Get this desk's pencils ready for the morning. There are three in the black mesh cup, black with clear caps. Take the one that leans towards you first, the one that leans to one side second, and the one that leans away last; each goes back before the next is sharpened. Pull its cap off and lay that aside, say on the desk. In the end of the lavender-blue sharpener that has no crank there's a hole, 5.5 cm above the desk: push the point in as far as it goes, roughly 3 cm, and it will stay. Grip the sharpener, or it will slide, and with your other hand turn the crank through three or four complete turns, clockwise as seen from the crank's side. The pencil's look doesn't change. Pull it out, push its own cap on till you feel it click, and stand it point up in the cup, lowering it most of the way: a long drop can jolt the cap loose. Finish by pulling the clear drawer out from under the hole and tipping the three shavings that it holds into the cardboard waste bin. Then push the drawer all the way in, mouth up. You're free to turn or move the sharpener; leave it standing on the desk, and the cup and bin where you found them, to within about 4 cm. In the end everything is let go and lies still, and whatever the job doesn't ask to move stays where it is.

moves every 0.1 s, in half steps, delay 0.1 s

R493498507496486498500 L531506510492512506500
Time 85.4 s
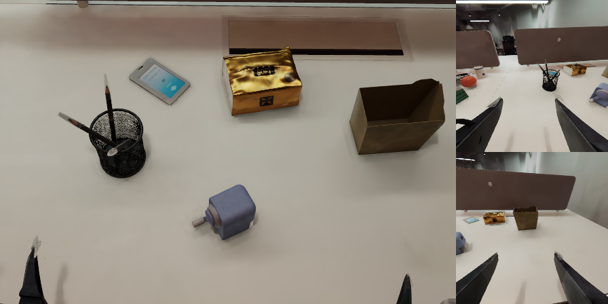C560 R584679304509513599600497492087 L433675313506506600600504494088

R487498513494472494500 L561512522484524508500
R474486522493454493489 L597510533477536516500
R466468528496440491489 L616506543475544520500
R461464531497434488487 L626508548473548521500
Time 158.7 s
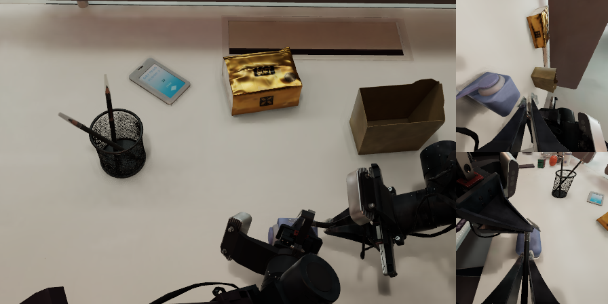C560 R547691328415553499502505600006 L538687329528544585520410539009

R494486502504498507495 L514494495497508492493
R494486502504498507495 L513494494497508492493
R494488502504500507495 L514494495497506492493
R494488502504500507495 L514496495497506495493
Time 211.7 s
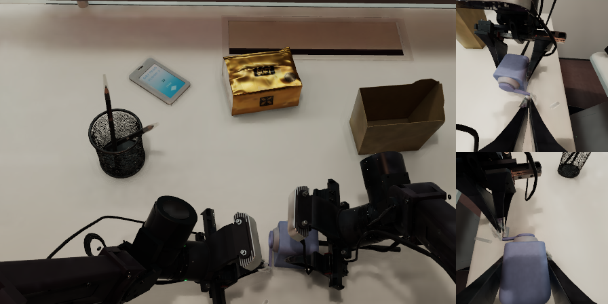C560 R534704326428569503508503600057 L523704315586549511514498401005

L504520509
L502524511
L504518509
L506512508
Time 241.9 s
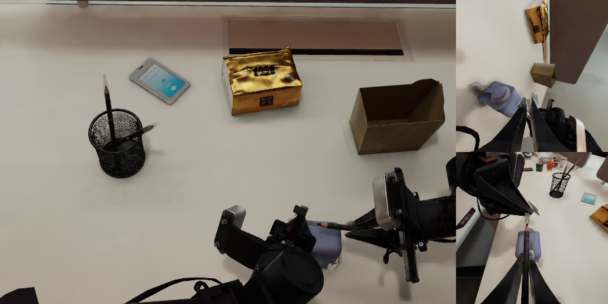C560 R555690326413550502504503600007 L537685328536545582521411540009

L507502496
L506502494
L506502494
L504502495
L504500495
L504502495
L504502495
L504502495
L504502495
L504502495
L504502495
L509502496
L514502495
L518504495
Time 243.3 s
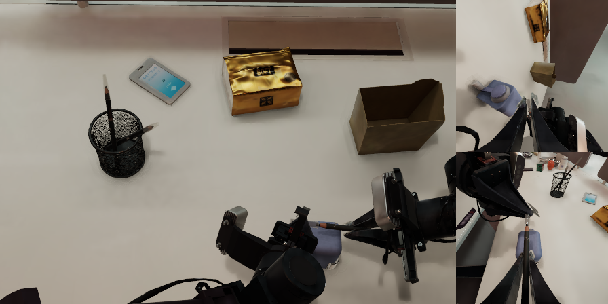C560 R554690326413550502504503600007 L538685328537545582521411540009

L519504497
L524504496
L530504494
R494496499 L538506491
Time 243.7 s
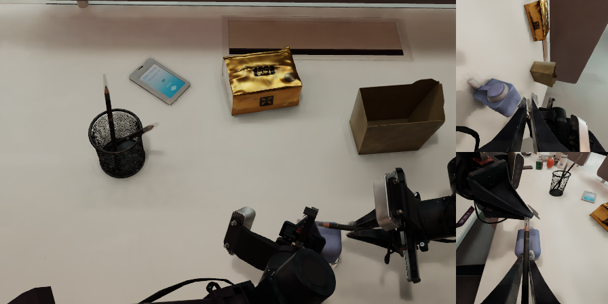C560 R555690326414551502504503600007 L541685328536545582521411540009

R496496498 L542508491
L540508492
R492494498 L541506489498506497492
R485488496498498508494 L537504487498508494492
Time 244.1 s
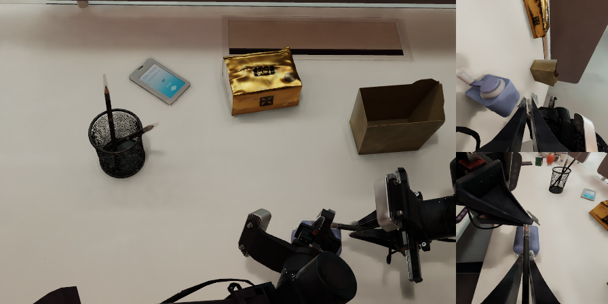C560 R557692327416554503504501600007 L546687329533545583522411539009

R481484493498498511494 L533500488497508492492
R478480493496500512494 L532498486496510491492
R476478492497500514494 L523496487496510491492
R476478492496500515494 L515494487496510491492
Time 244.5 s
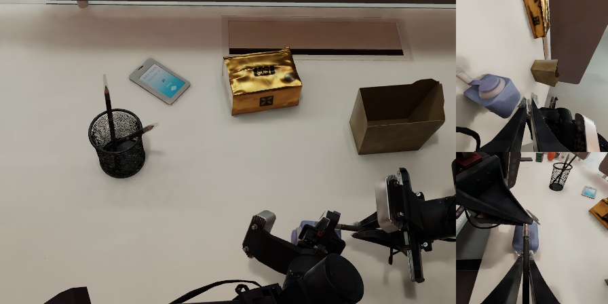C560 R558693327417555503504500600007 L547688329532545584523411539009

R476478492496500515494 L511492488496510491492
R477476494497500514494 L508490490496510491492
R478478496497500514494 L504490492496510491492
R482478498499502513494 L506490494496508491492
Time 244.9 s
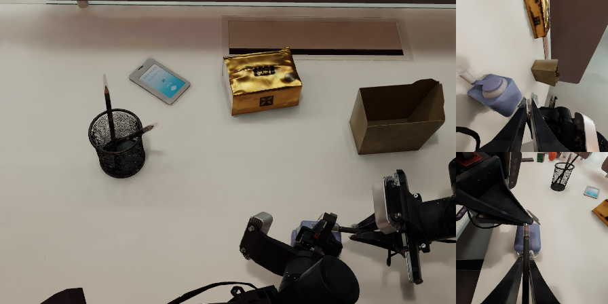C560 R557693326417555502503502600007 L546688328533545583523411539009

R484478501500502514494 L508492494497508492492
R487478502502502513494 L509492496497506492492
R486478505502502513494 L511490498497506492492
R486478505503502512494 L511492498497506492492
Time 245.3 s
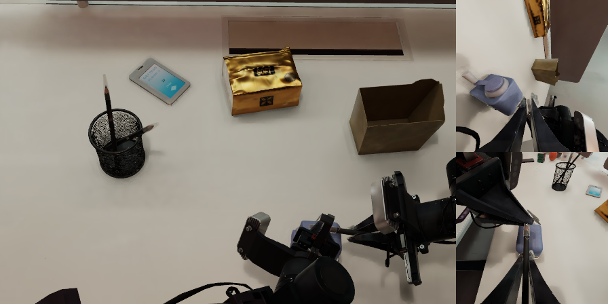C560 R557693326416555501503504600007 L545688327534545583524411539009

R486478505503502512494 L511492498497506492492
R486478505503502512494 L511492498497506492492
R488478503503502512494 L511492498497504492492
R488478503503502512494 L511492498497504492492
R488478503503502512494 L511492498497504492492
R488478503503502512494 L511492498497504492492
R488478503503502512494 L511492498497504492492
R488480503502502513494 L509492496497504492492
